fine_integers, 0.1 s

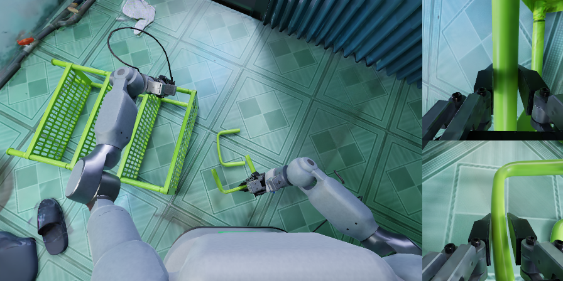R 208 -25 117, -12 62 -78, 92 37 15, 17. L 653 266 180, 38 -37 -85, -85 22 -47, 22. Camera 159 103 1103, 26 0 -97, -1 -100 0
20779,-2488,11686,-13973,-21837,-6582,1728,65296,26600,18047,-17155,23819,-8216,2173

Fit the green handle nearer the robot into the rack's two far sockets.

23282,-2844,12873,-13522,-23184,-6021,0,66198,23947,19344,-16651,24013,-8671,0
